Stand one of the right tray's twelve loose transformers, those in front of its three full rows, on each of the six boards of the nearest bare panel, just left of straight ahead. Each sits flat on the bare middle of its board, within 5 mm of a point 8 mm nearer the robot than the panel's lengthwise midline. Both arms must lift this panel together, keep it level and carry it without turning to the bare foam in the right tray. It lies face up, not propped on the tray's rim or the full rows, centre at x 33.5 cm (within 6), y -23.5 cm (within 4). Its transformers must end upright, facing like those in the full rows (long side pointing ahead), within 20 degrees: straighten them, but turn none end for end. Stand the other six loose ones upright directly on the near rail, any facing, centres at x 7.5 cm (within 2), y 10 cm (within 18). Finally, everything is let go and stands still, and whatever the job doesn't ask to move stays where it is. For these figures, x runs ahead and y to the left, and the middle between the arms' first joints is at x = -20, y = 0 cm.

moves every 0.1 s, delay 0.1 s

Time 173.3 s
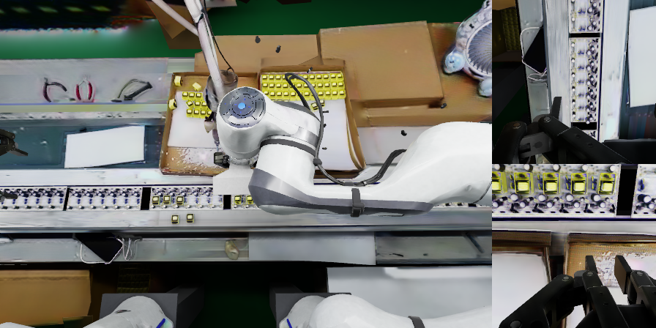C573 R501677302498600503400499497025e607585248 L380642282500600501498499600088e403544168

R534498508497498499500
R532499512497498499500
R530499516497498499500
R529500520497498499500
R528501523496498500500
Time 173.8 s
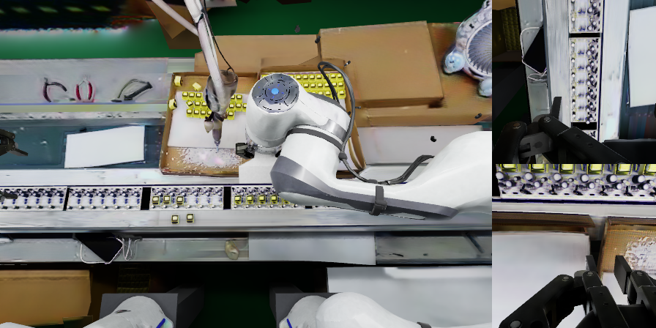C573 R512677308499600503400500496025e612585242 L380642282500600501498499600088e403544168

R527503523496498500500
R527505523496499501500
R527505523496499501500
R527505523496499501500
R526505523496498501500
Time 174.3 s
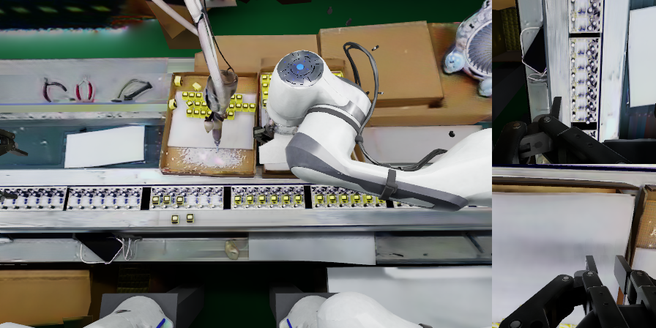C573 R523677319501600504400501495025e613585240 L380642282500600501498499600088e403544168

R526505523496498502500
R525506523496498502500
R525506523496499502500
R525506523496499502500
R525505523496499502500
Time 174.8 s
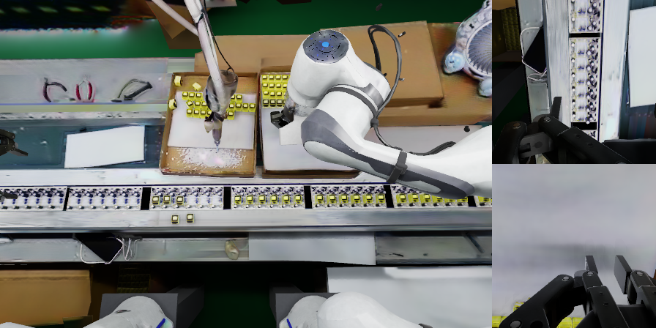C573 R534677329501600504400501494025e614587240 L380642282500600501498499600088e403544168

R523506523496498502500
R520506521496498502500
R513506517496498502500
R508507514496499502500
R504507512496499502500
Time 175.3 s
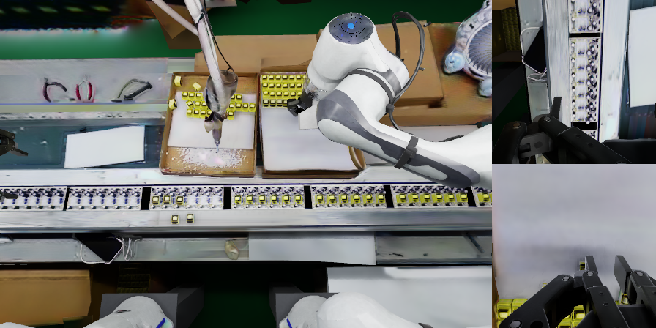C573 R544678338501600504400501494025e614589241 L380642282500600501498499600088e403544168

R502507511496499501500
R502507509496498501500
R500507508496498501500
R500507507496498501500
R499508507496499501500
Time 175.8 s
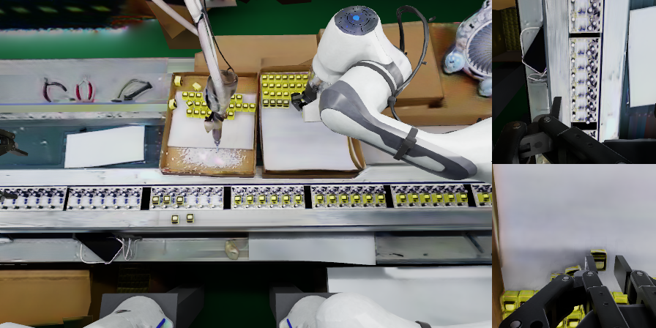C573 R546679343501600503400501494025e613590243 L380642282500600501498499600088e403544168

R498507505496499502500
R497507504496499502500
R496507503496498502500
R496506501496498501500
R495506500497499501500
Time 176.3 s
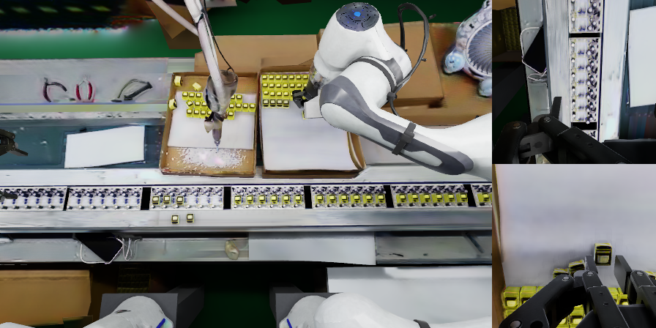C573 R547680345500600503400501494025e613591244 L380642282500600501498499600088e403544168

R495505499497499501500
R495505498497499501500
R496505498497499501500
R496505498497499501500
R496504499497499501500
R497502500
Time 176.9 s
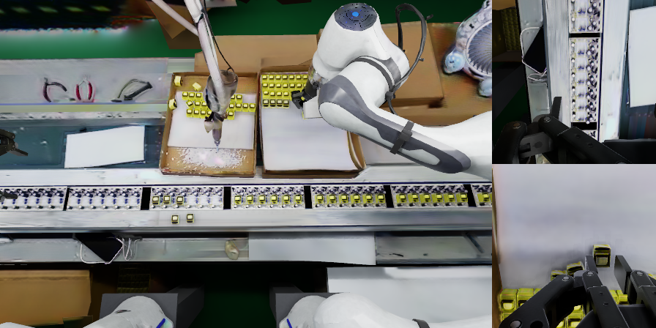C573 R546681345500600502400500493025e612592245 L380642282500600501498499600088e403544168

hold
hold
R502499499
R502499499
R502499499
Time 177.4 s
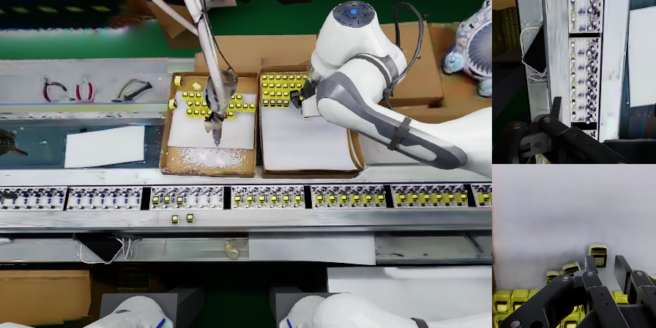C573 R546681345499600500400499492025e611592247 L380642282500600501498499600088e403544168

R501499499
R501499499
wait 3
R501501499500500500506
R501502498500500500506
R502506498500501500506
R502508498
R501508499
R500509500
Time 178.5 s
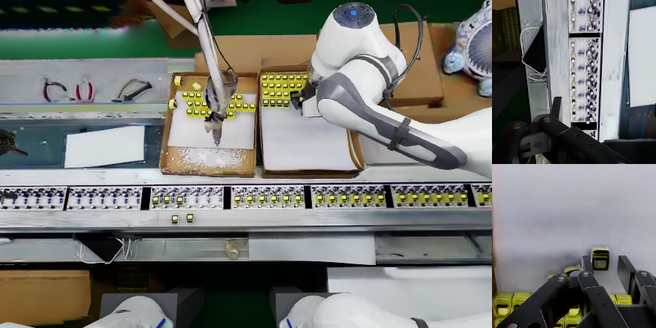C573 R546683345500600499400500493031e611592247 L380642282500600501498499600088e403544168

R499509501
R498509502
R497509503
R496509504
R495508504
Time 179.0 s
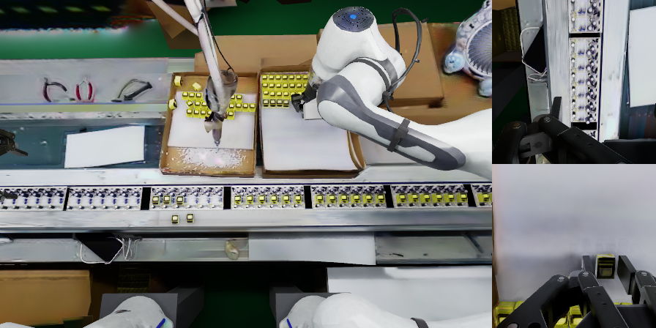C573 R547684344500600498400500493031e612592247 L380642282500600501498499600088e403544168

R495507505
R495505505503500501500
R494505505503500501500
R494504505503500501500
R495504505503500500500
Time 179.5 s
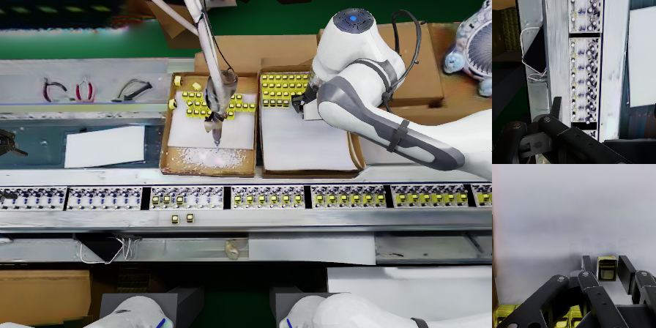C573 R547685344500600497400500493031e612592247 L380642282500600501498499600088e403544168

R495504504
R497504503
R497503502
R498502500
hold
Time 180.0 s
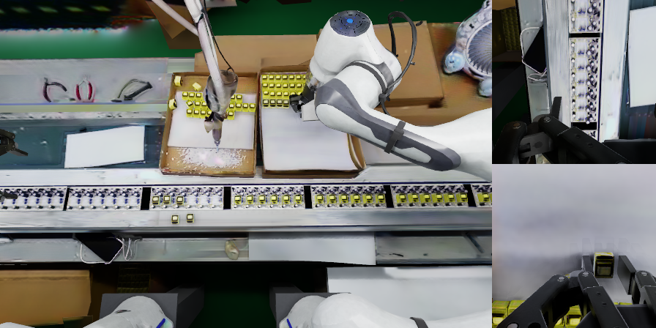C573 R546686345500600500400500492031e611593247 L380642282500600501498499600088e403544168

hold
hold
R501498499
R501498499
R501498499
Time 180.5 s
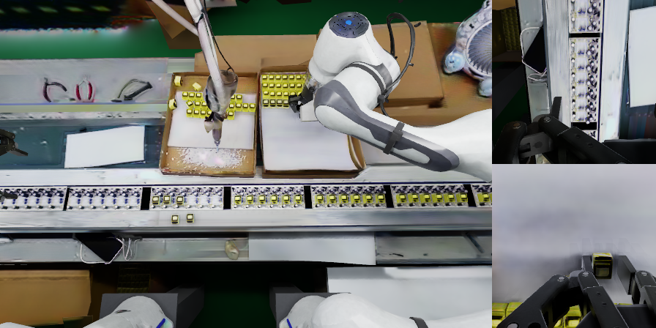C573 R546687345500600500400500493031e611594247 L380642282500600501498499600088e403544168

R501498499
R501498499
R501498499
R501498499500500500469
R501498499500500500469
R501498499500500500471
R501499499500500500483
R501499500500500500483
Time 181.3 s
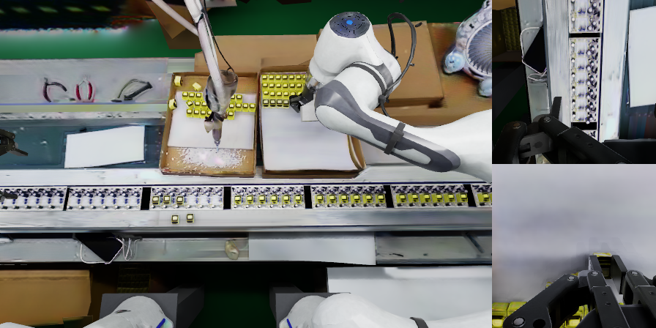C573 R546686345500600500400500494017e612594247 L380642282500600501498499600088e403544168

R500500500500500500483
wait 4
R500498500
R500497500
R500492500
R501488500
R501483499
R502479497
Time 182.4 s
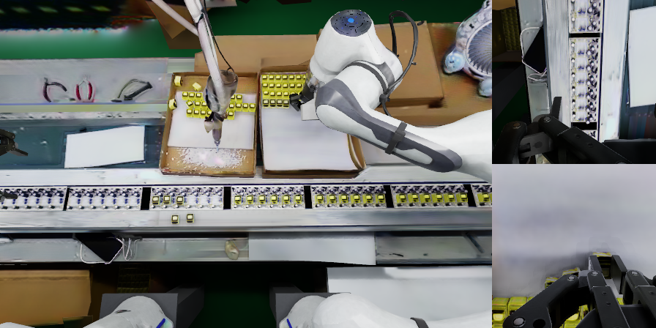C573 R545684346499600502400499494017e612593246 L380642282500600501498499600088e403544168

R499478492
R497478488497500499490
R491482481497500499490
R488485476496500499490
R483490470496501499490
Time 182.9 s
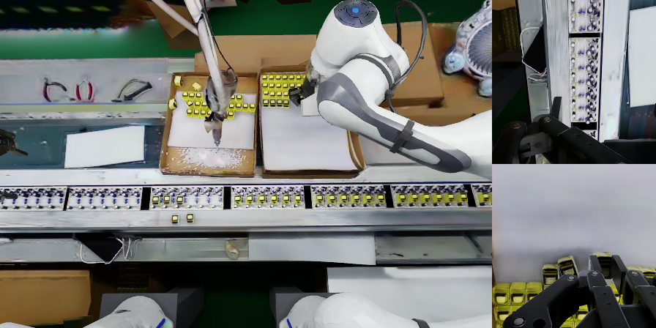C573 R543677344498600503400498493017e612592245 L380642282500600501498499600088e403544168

R480493466496501498490
R479496464497501498490
R478496463497501498490
R478496464497501498490
R478496465498501498490
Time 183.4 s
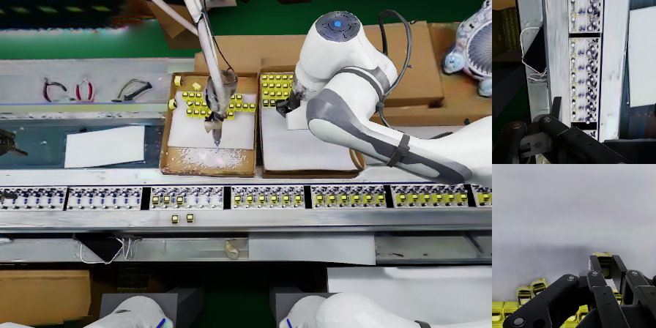C573 R534676335498600502400498493017e613590243 L380642282500600501498499600088e403544168

R478496466
R478496467
R478496468
R478496469
R478495470499502499490
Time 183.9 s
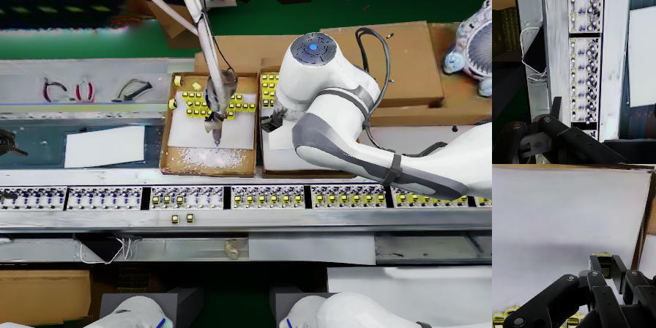C573 R524676322499600501400499493017e613588242 L380642282500600501498499600088e403544168

R478495470
R478495470
R478495470
R477496471
R477496471
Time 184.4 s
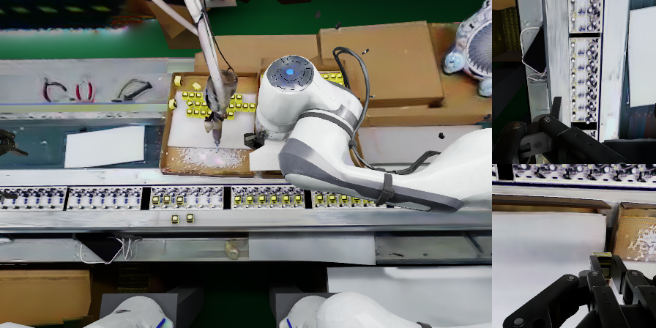C573 R515675311498600501400498494017e613587242 L380642282500600501498499600088e403544168

R475496473
R473496474
R471497477
R469499480499502498490
R467500483499502498490
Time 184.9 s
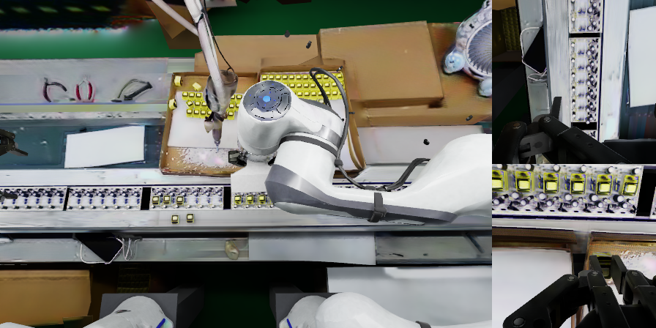C573 R505675300497600501400497495017e611586244 L380642282500600501498499600088e403544168

R466501485499501498490
R465502487499501497490
R465504488499501497490
R464505489499501497490
R464506490
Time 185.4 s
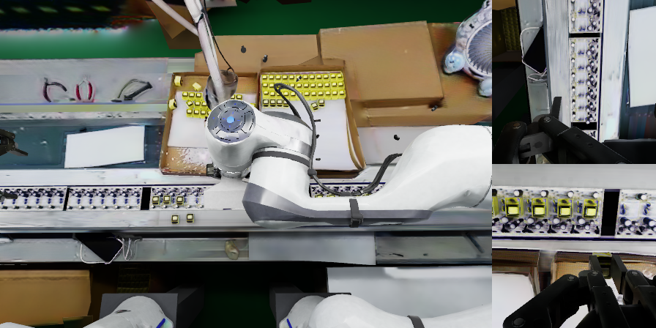C573 R492676292498600501400498495017e605584251 L380642282500600501498499600088e403544168

R464507492
R464506495499502498490
R464506497
R463506499
R462506499
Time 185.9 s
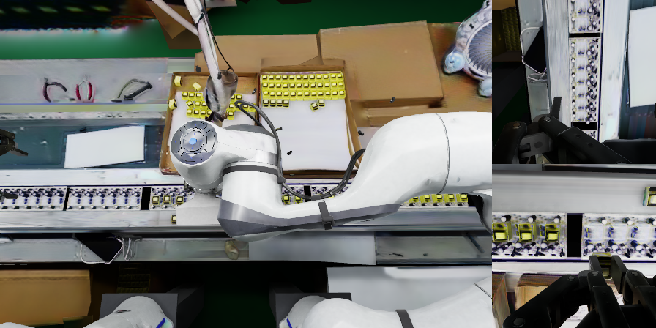C573 R478679283498600500400498496017e594583260 L380642282500600501498499600088e403544168

R462506499
R464507500
R466508501
R472511504501502498490
R477513506502502498490
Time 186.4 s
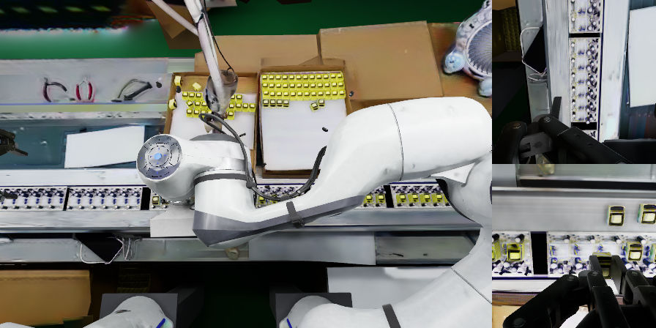C573 R467681278498600498400498496017e585584267 L380642282500600501498499600088e403544168

R484516510502502498490
R489517512502501498490
R493513514
R495512514
R495511514503501499490
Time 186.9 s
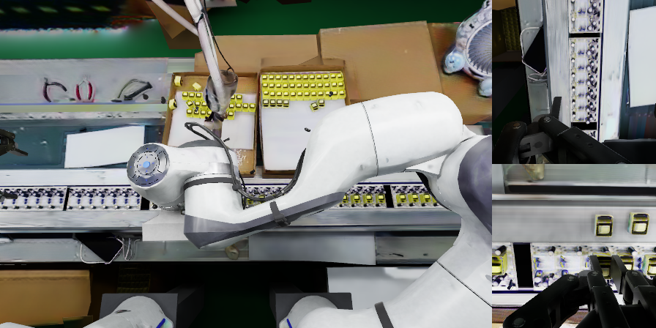C573 R463686276499600498400499497017e579585271 L380642282500600501498499600088e403544168

R495509513
R495509513
R495509512
R495509512
R494509511
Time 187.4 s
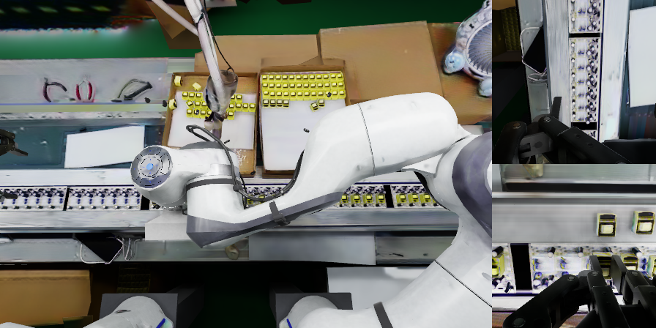C573 R463689277499600498400499497017e578585271 L380642282500600501498499600088e403544168

R494508511
R494507511
R494506512
R494505512
R494504512
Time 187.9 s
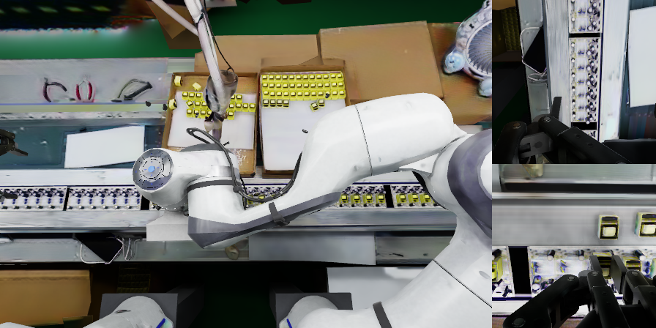C573 R464691276499600499400499497017e578586271 L380642282500600501498499600088e403544168

R494503512
R494503512
R495503510
R497502507
R499501504
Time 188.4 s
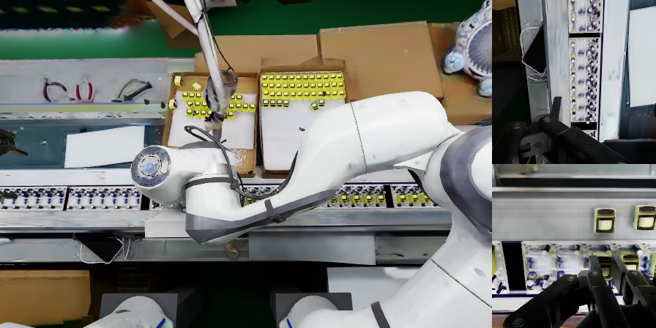C573 R462692278499600499400499498017e576586272 L380642282500600501498499600088e403544168

R502499502
R503499501
R503499500
R502500498
R502500497
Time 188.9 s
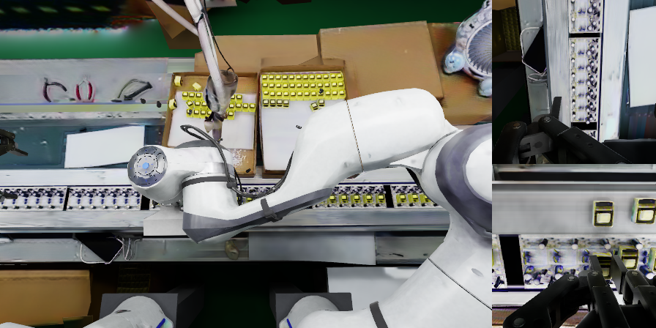C573 R462692280500600501400500498017e574585272 L380642282500600501498499600088e403544168

R501500497
R501500497
R501500497
R501500497
R501500497
R500501498
R499502499
R498502500
R498503500
R497504501
R497506501
R496507501
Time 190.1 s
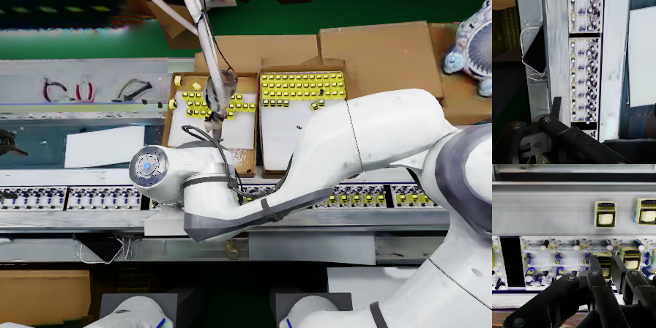C573 R462693280500600500400500498017e574585272 L380642282500600501498499600088e403544168

R496507501
R495507501
R495506502
R495505503
R496504503
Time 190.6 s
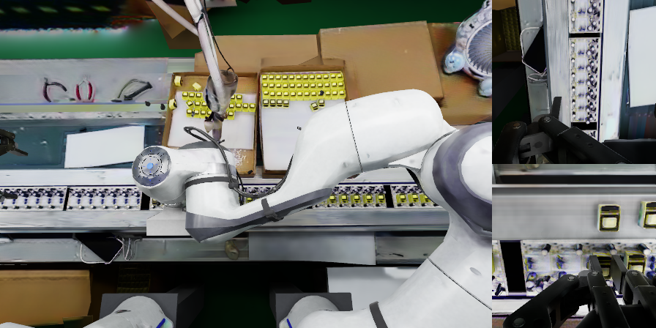C573 R463694279500600499400500498017e574585273 L380642282500600501498499600088e403544168

R498502503
R499502503
R500501502
R499501502
R499501502
R499501502
R499501502
R499501502
hold
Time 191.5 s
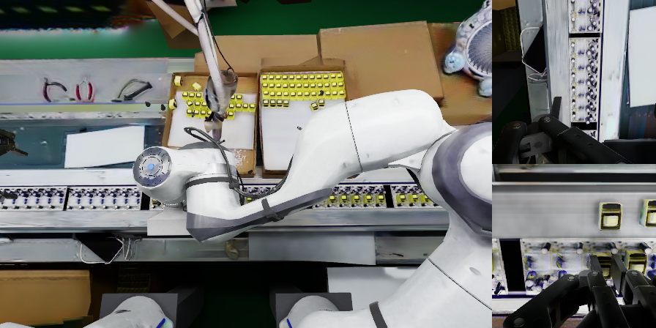C573 R463695280500600501400500498017e574585273 L380642282500600501498499600088e403544168

hold
hold
hold
hold
R499501499499500501514
R500501499499500501508
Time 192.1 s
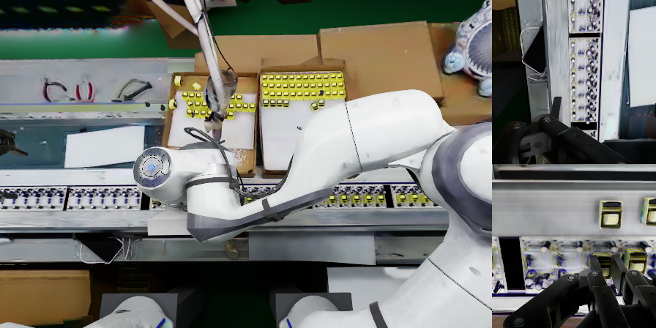C573 R463695280500600501400500497017e574585273 L380642282500600501498499600088e403544168

R500501499499500500508
hold
hold
hold
hold
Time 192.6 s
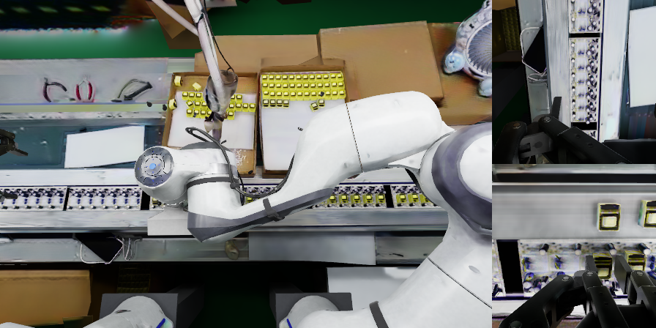C573 R462695280499600500400499498025e575587273 L380642282500600501498499600088e403544168

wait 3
R500497501
R499496501
R499491501
R499486501
R500479502
R501475501
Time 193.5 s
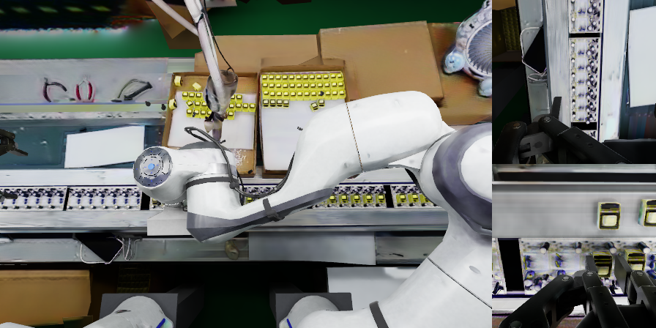C573 R462694280499600501400499497025e576586272 L380642282500600501498499600088e403544168

R506473501
R511474501499500500500
R519477503500499499500
R526480504
R534484505501499499500
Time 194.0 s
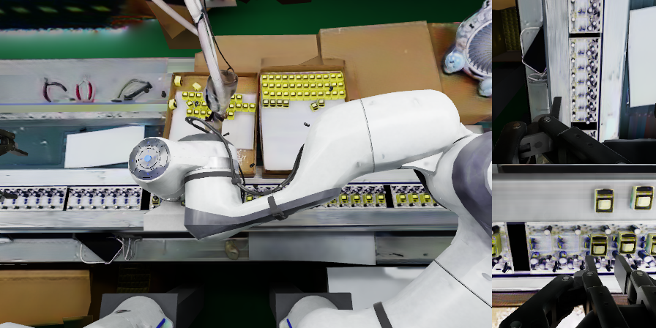C573 R463687283499600502400499498025e579585270 L380642282500600501498499600088e403544168

R539486507502499499500
R542488508503499499500
R544488509504499498500
R543489510505499498500
R543489512506498497500
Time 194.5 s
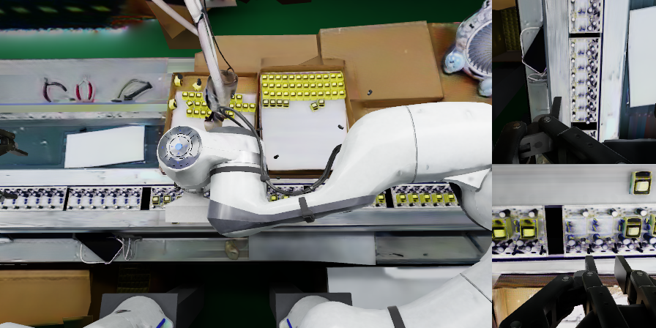C573 R475683288497600504400497499025e591584263 L380642282500600501498499600088e403544168

R542490513507498497500
R542490513507498497500
R542490513507498497500
R542490513506498498500
R541491514506498498500
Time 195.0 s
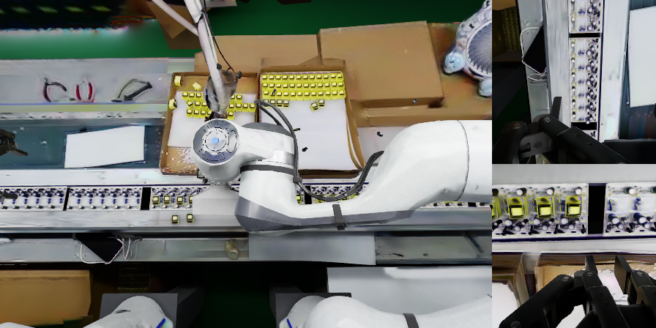C573 R489680294498600509400498499025e601582253 L380642282500600501498499600088e403544168

R540491514506498498500
R538492515507498498500
R536493516507498498500
R533494519506498499500
R531495521506498499500
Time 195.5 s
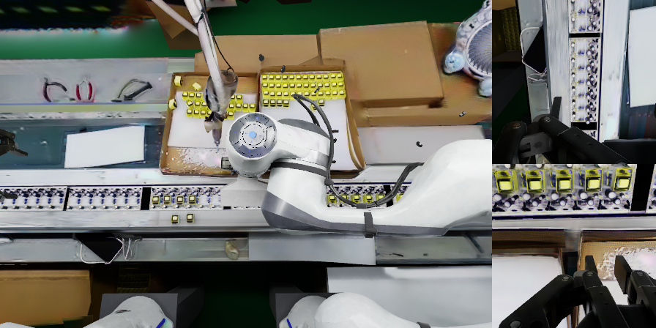C573 R504678300499599514400499500025e610581242 L380642282500600501498499600088e403544168

R529496525506498499500
R528497527506498499500
R528499529505498500500
R528500532505498500500
R529501534505498500500
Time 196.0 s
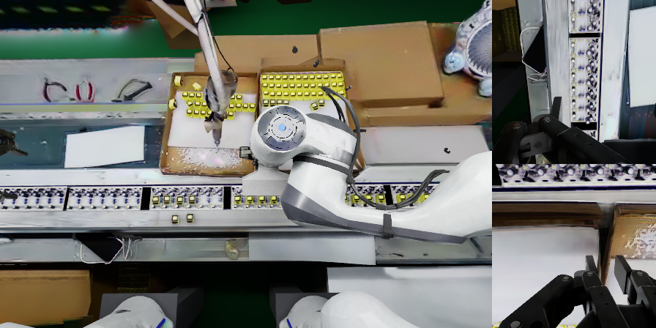C573 R515677309499598520400500499025e614581235 L380642282500600501498499600088e403544168

R529501534505498500500
R528501534505498500500
R528500534505498500500
R527500534505499501500
R527500534505499501500
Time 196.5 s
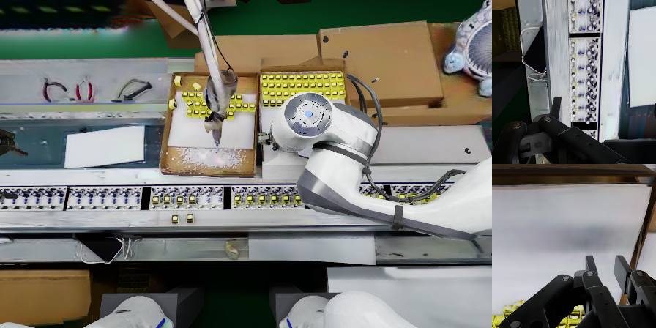C573 R525677320500597526400500499025e616582232 L380642282500600501498499600088e403544168

R527500534505499501500
R527500534505498501500
R527500534505498501500
R527500534505498502500
R526500534504498502500
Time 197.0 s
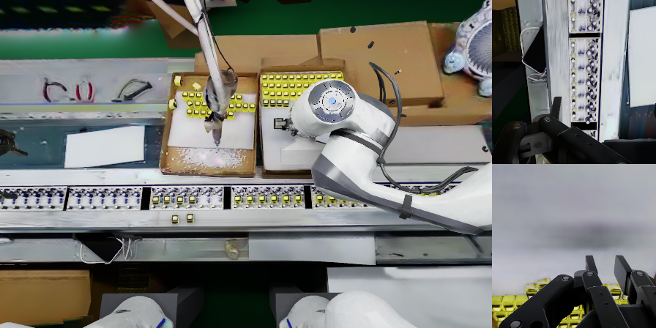C573 R536677331501595531400501499025e617583230 L380642282500600501498499600088e403544168

R526501534504498502500
R525501535505498502500
R525501535505498502500
R525501535505498502500
R525501535505498502500
